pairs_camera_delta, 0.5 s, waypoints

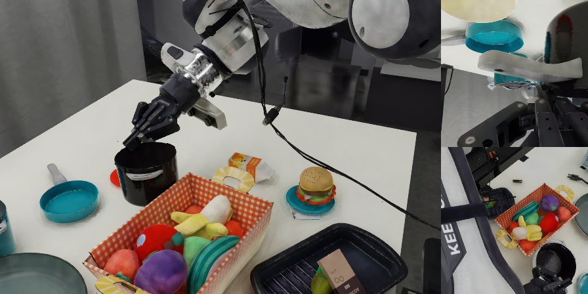R -172 -7 826, -65 72 -23, 63 35 -69, 5. Camera 556, 0 -86 -52

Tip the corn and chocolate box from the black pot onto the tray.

position x=+3 y=+21 z=+25 rotation rx=+2.3 ry=+0.3 rz=+2.5 grip=-5
